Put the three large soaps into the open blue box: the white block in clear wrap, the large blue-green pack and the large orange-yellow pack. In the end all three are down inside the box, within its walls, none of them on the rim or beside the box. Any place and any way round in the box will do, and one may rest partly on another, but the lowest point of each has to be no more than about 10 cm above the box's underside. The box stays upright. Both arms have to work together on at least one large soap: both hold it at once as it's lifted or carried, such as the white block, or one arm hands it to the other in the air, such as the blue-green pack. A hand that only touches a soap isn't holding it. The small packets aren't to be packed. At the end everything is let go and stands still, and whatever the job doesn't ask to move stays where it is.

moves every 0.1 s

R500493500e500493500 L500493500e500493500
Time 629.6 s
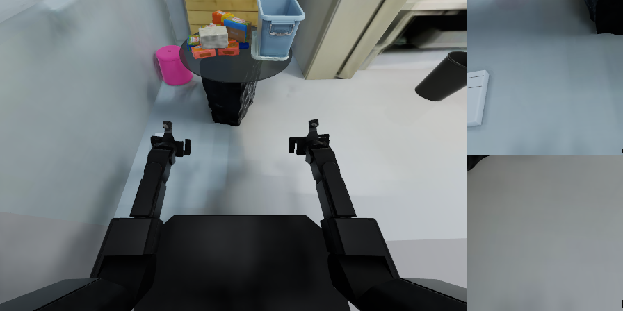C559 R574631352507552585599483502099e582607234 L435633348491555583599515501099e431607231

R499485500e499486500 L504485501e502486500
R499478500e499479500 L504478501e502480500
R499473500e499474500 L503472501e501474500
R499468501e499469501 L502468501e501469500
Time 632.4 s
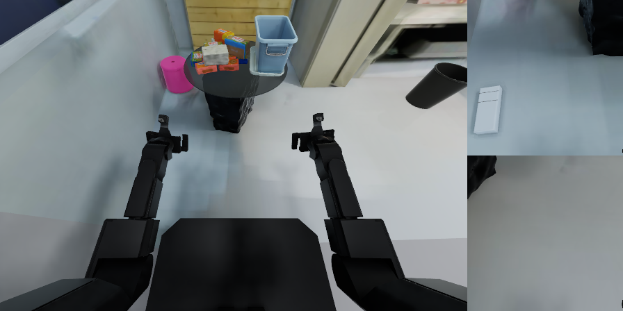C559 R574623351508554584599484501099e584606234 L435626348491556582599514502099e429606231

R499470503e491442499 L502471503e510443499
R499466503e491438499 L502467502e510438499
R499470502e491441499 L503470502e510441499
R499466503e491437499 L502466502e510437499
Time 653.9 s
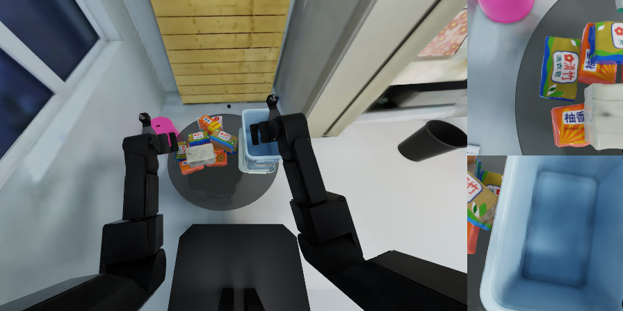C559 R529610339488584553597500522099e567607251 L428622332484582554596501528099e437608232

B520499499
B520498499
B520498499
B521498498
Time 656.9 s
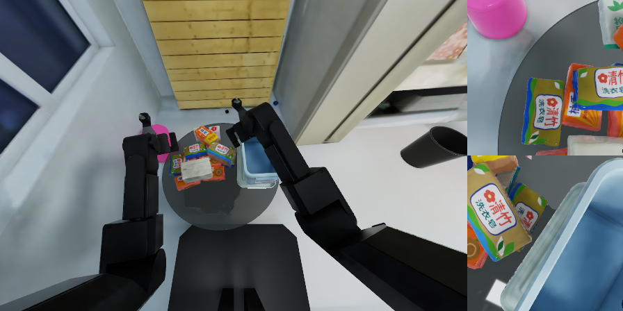C559 R506617341479592533582498557099e565600269 L428622332484582554596501528099e437608232

R467513502493486496500e497481531
R478510505495489495500
R482512506494490496500
R474516503493486496500
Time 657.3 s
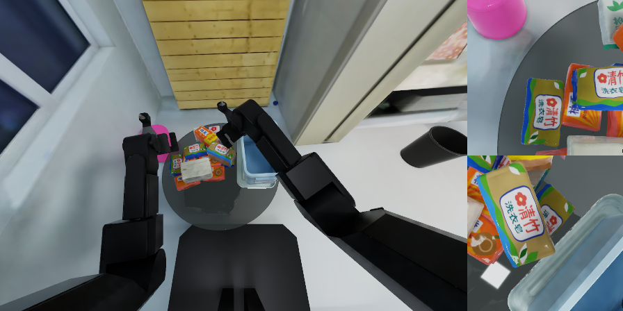C559 R497621342479595523570498571099e564595278 L428622332484582554596501528099e437608232

R477512503495490496500e494481526
R482512502496491497500e499480525
R490518502498488495500
R499523503496490494500
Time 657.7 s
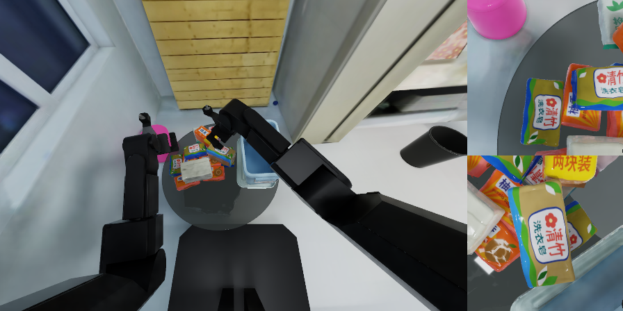C559 R488624342478596516557499582099e561588286 L428622332484582554596501528099e437608232

R501521502496493495491
R500516502498494497491e503485515
R499513501498495498495e505485514
R506512503500496495500
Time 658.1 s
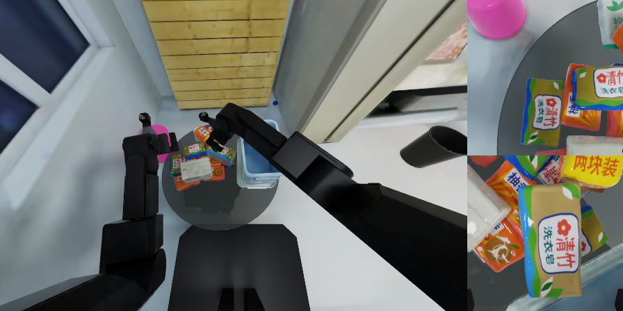C559 R486629342479597512549500587090e561584291 L428622332484582554596501528099e437608232

R509512503499498497500
R506512501498496497500
R505511501498496498500e503488510
R504509503499498498500e503487511
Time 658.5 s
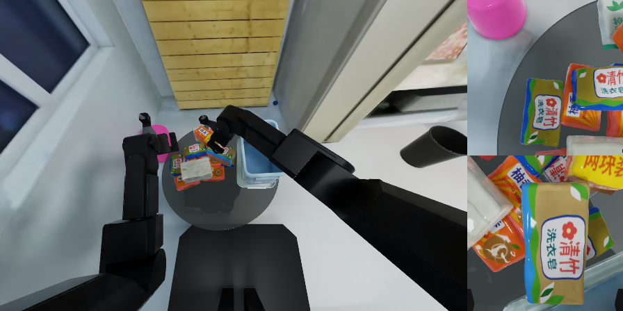C559 R485633341479597509544501590090e561582293 L428622332484582554596501528099e437608232

R508506504501499496500
R508505503
R506504502
R506503502
R506503502
R506503502
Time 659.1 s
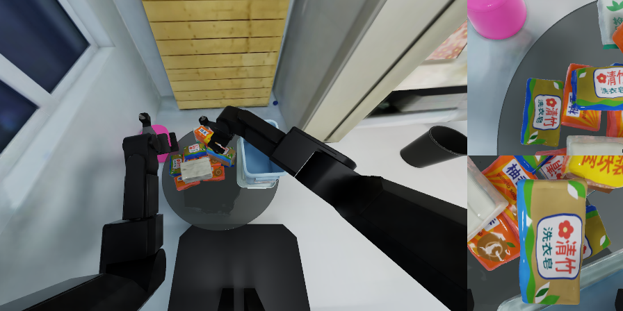C559 R486634342481598509543500590090e561580294 L428622332484582554596501528099e437608232

R505502502
R503501502
hold
hold
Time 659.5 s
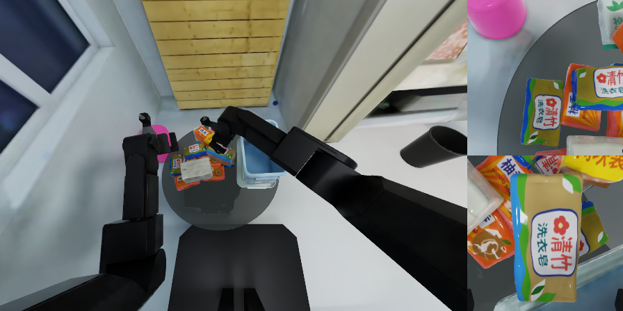C559 R487634342482598509544500590090e561580294 L428622332484582554596501528099e437608232

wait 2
R498505501499499501500
R497511502
R495521502
R490528502
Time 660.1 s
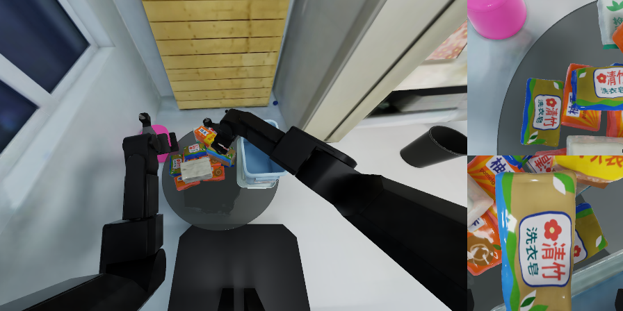C559 R488640345480598509544500590090e560580295 L428622332484582554596501528099e437608232

R486531501
R486531501
R490528502
R492525501
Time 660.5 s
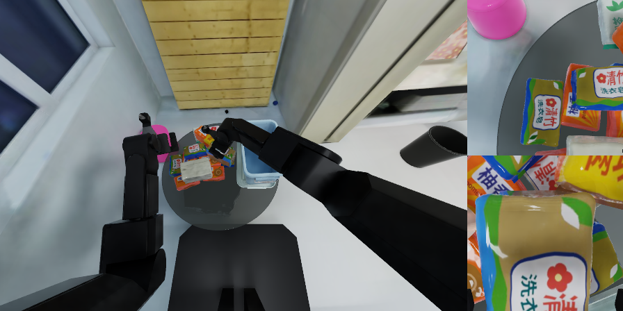C559 R484652346480598509544501590090e551578296 L428622332484582554596501528099e437608232

R493518501
R493513499
R494507499
R494503498
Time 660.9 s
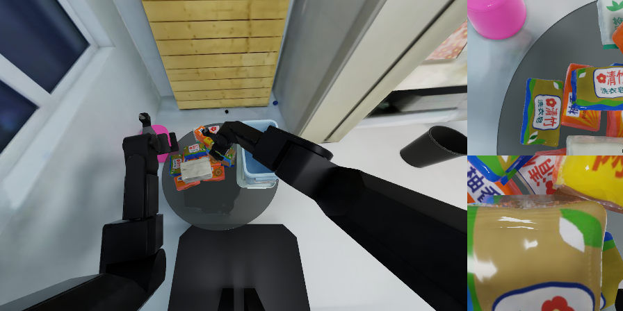C559 R484657347481598508545501589090e546576297 L428622332484582554596501528099e437608232

R493499498
R492497497
R491497497500498501460
R491497497500498501460
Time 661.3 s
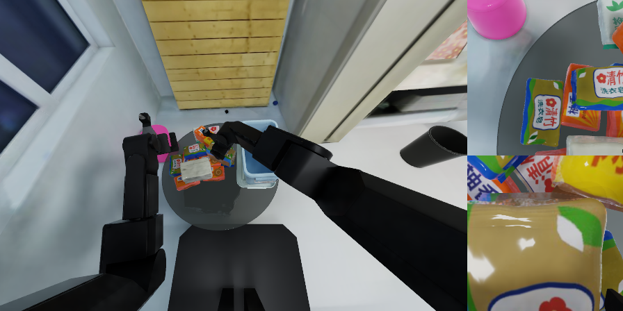C559 R483657347481598508544501590067e546576297 L428622332484582554596501528099e437608232

R492497498500499501462
R494497499501499500481
R495497499500499500481
R495497499500499501481
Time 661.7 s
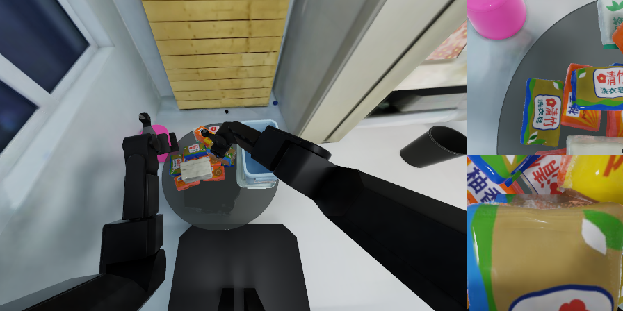C559 R483657346482598508544501590058e546576297 L428622332484582554596501528099e437608232

R498483499
R501469498
R497458500502501504490
R498455503502502504490e526499502
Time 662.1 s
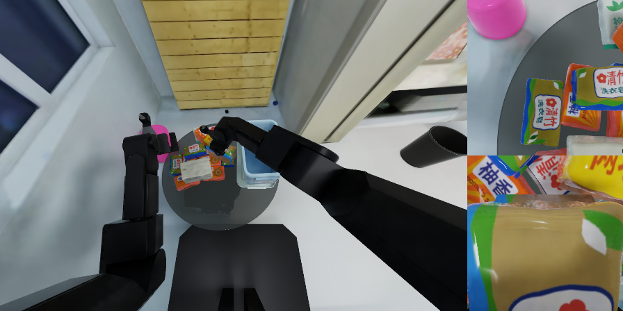C559 R484648345484599506545501589058e551577297 L428622332484582554596501528099e437608232

R495463501502501505490e518496504
R496462504504500502490
R499457505503504502490
R498455506503505503490
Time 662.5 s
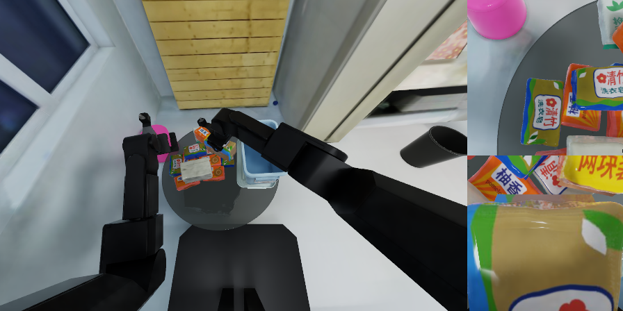C559 R483637344485599508550501587058e555577297 L428622332484582554596501528099e437609232

R497452507503505504490 L506500506499495500500
R497452506502506503490 L512502512498491499500
R498453507503505504490e512485511 L520502517499492497500
R501453506503507504490e516482512 L523506518497490498500
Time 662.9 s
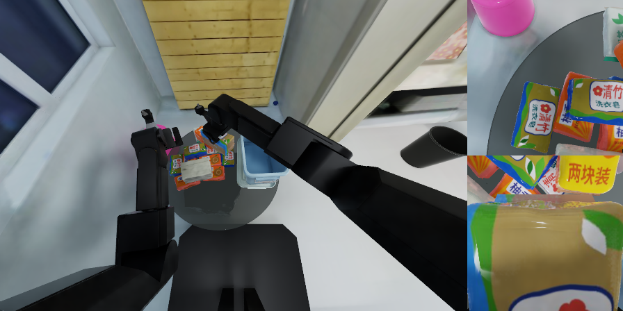C559 R482623344484598508558503581058e557575298 L430622336476583551591500541099e444609238

R510453505504508500490 L522509518496488498500
R507466502503505502490 L522507516497494497500e514496522
R515478497503508503490 L522506516497493498493e513495523
R530483496502515502490e533494500 L518507517497488499493
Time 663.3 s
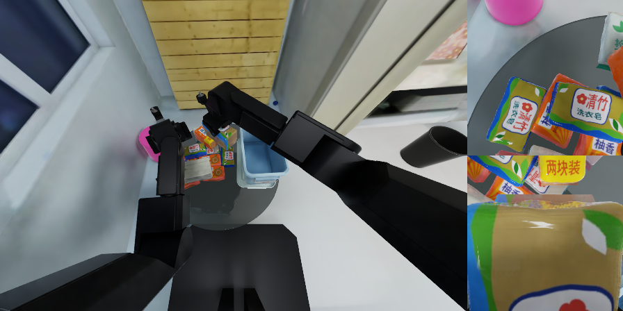C559 R486613344485598512570502572058e562572300 L436624341471585544583499556094e452608247

R541489492502517502490e542495497 L522508522496486498493
R543494489502514498490 L530507523496488497500
R524491493503508501490 L519508515497493498500e508490524
R521494490502509502490 L515510512496493499500e501490522
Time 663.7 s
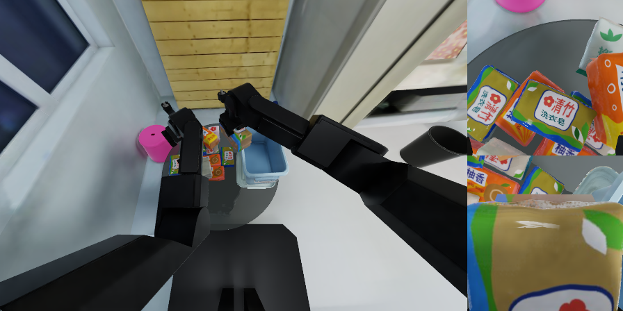C559 R500612342489598516583500556058e574572299 L446626349469588537572497569090e462604259

R529496489501514502490e528494495 L515510515496492501500
R528497491501509500490e528489499 L511506515497494501500
R531498492501509500490 L523506516498498499500
R530494494503513501490 L527512514498497500500e507488521
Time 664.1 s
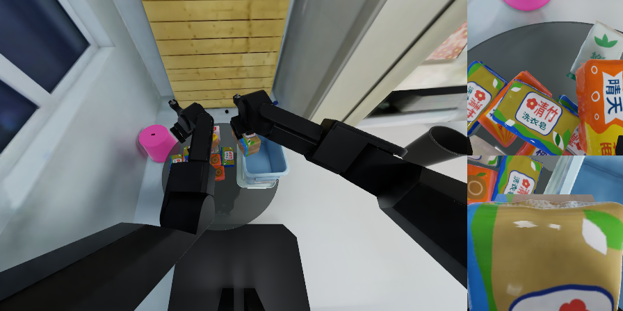C559 R510613339493598518592500540058e582571297 L451628354465588532565498576090e464600267

R522494493502509501490e521491497 L522515508497498499500e498490518
R526502491500510501490e523490497 L520509512498503502500
R529503491501510499490 L519510512
R527497495502510501490 L521511512
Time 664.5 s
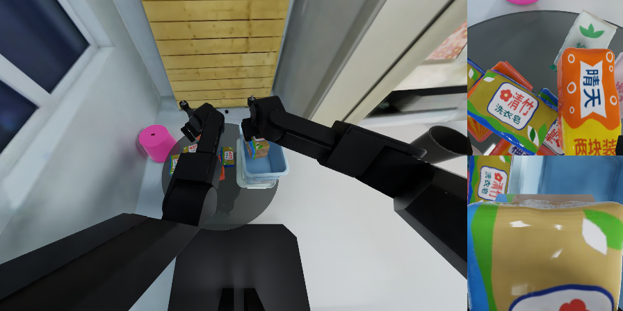C559 R520614337496598519597500525058e588569296 L459632359464588532565500576090e466597272

R516498495501505501490 L519508506e499490515
R513500494500504501490e513488501 L515508504e495491514
R514499495501506501490e514484504 L505504507499502505500
R519495497502504498490 L501504508
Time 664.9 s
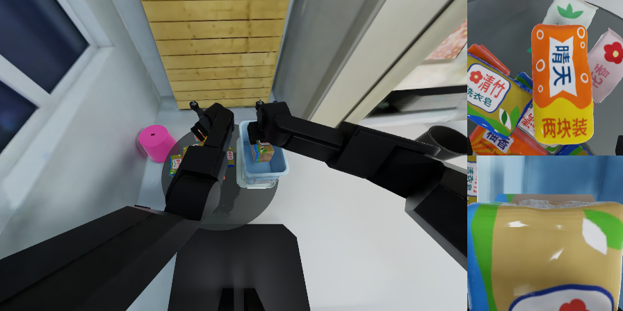C559 R525617334497598518599500516058e592567296 L466634361465588531566499575090e468594277

R514493500502504500490 L504504506
R510494498501503501490 L504505503e494493510
R509495498501503501490e510485504 L508505501e494493510
R511496498501503501490e511482505 L502501505500502503500
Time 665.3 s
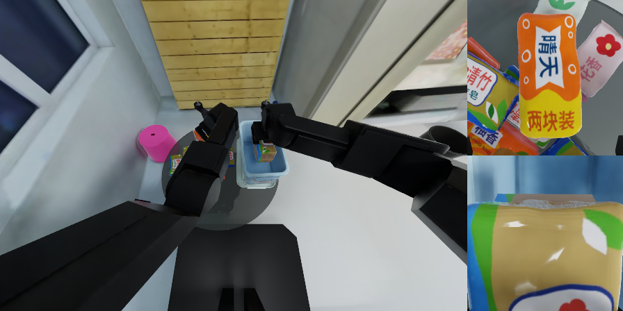C559 R528617334497598519599501511058e594565296 L470636363467589531566499575090e468591280

R513494499502502498490 L498501506
R510493501502503500490 L499503504
R505494499 L499503502
R505495499e506492501 L498502500e494496505
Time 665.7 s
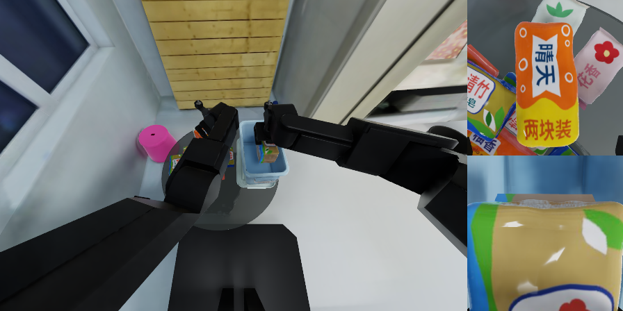C559 R529617333498598519600500508058e595562297 L470636364466589530566499575090e468590281

R505495500e506492501 L498501500e494497504
R505493501 L495498502500501503500
R504492502 L492498502
R504492503 L492499502
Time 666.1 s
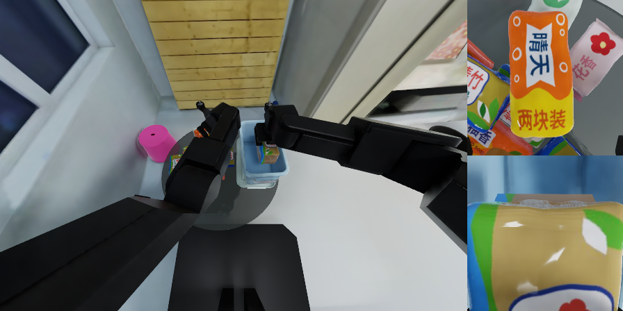C559 R530617333498598519600500508058e596561297 L472636364467589530566499575090e468590282

R503494503 L493499502
R502496502 L495500500
R500497501 L497500500
R500497501
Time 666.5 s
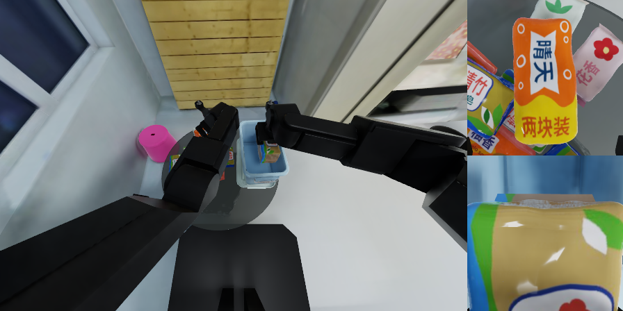C559 R531616333498598520600500508058e596561297 L470636364466589530566500575090e467589282

R500498501
hold
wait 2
R500515500 L496507504
R500529500 L493514507
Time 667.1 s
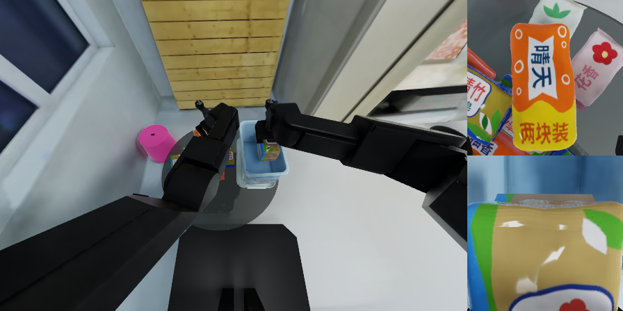C559 R530616335497597524600501510058e596562296 L469637365464588532567500574090e467589283

R502535496 L493515505
R504545491495502498490 L493516504
R499543495497501499490 L493518506
R497536497 L493515504e494491510
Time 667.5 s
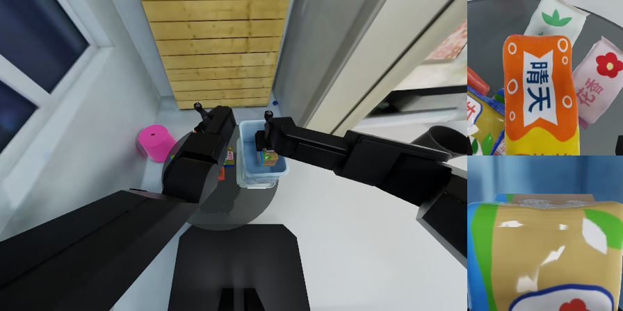C559 R532629335498597523600500509058e596569292 L467643368465588531566500575090e466586286

R497538494496501500490 L495515502e493491510
R498542494 L491512504
R499538494497501499490 L496511502
R499541491496501499490 L498511501
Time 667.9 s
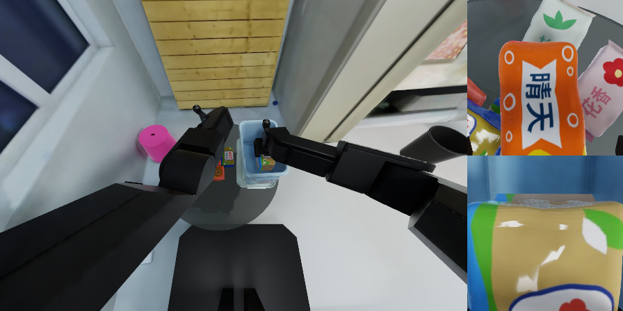C559 R532641335497597523600500510058e593575289 L464647370464588531567501574090e465583289

R498541493497501499490 L497513501
R498537494497502499490 L498511500
R498534493497501499490 L497511500
R498530493497501500490 L497512500
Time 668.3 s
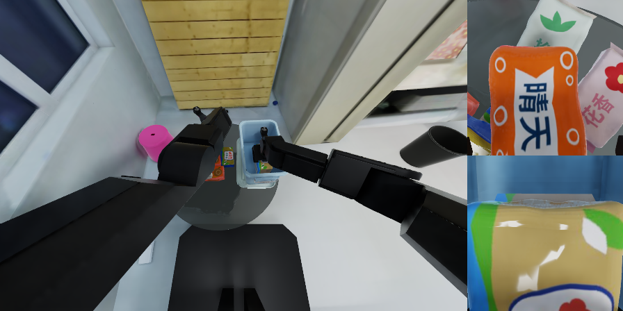C559 R532651335498597523600500509058e591579286 L463651372464588532567500574090e464580293

R498526492497501500490 L496511499
R498521491497501499490 L498509498
R497519491497501499490 L499508497
R495517492 L500508497
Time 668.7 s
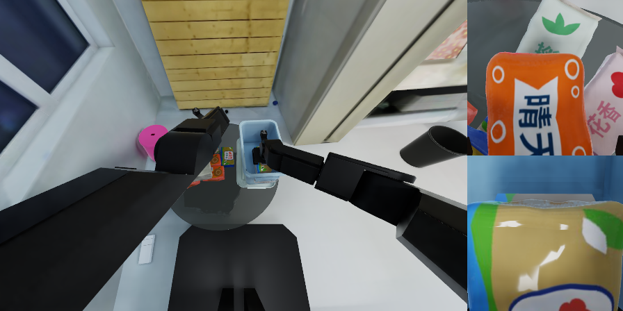C559 R532656336499597523600500508058e589581285 L461654373464588532567501574090e463575297

R495517491497500500490 L500508498
R496517491497500500490 L500507498
R497518492 L500508499e498495507
R497521491 L500510499e498497507
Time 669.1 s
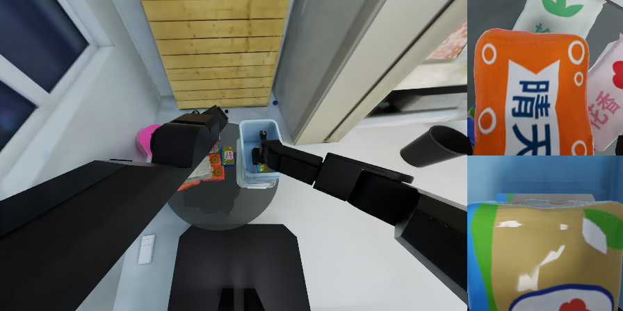C559 R532657336498597523600500509058e588581285 L463655372467590529565499576090e462571299

R497518491 L490502503501503506500
R495515491 L499502502
R495512491 L504502500
R495510491 L504501501e501498501
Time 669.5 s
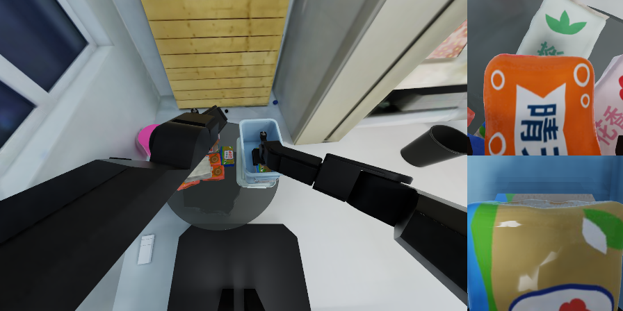C559 R532658336499597523600499508058e588582285 L462655372467590529564499577090e462571300

R495510491 L503502500e501496502
R495510492 L494496506502505507500
R496507493 L507504496499498496500
R498505495 L504502497
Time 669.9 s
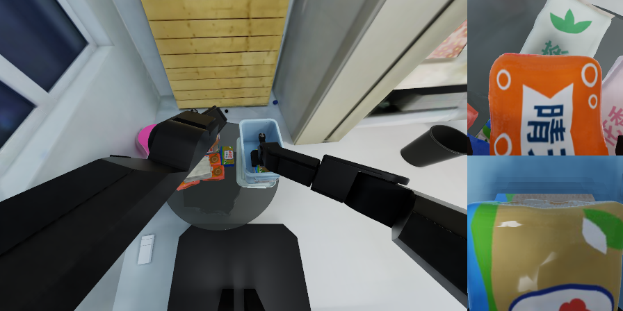C559 R531660334498598521600500509058e587583285 L460655372465589529565500576090e461570300

R500503498 L504500502
R500502499 L502499502
hold
hold
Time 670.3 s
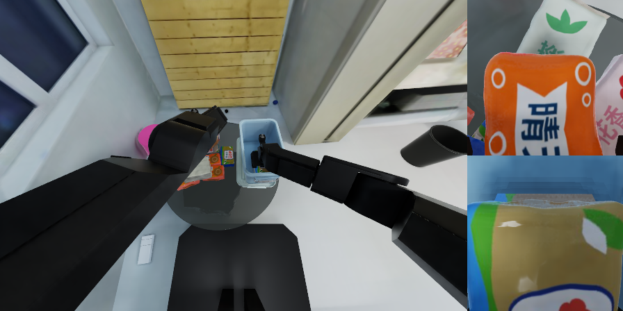C559 R531660333498598520600500508058e587583284 L460654373465589531566500576090e461570300

hold
hold
hold
R500500500500500500520 L500501500499500500460e502495504
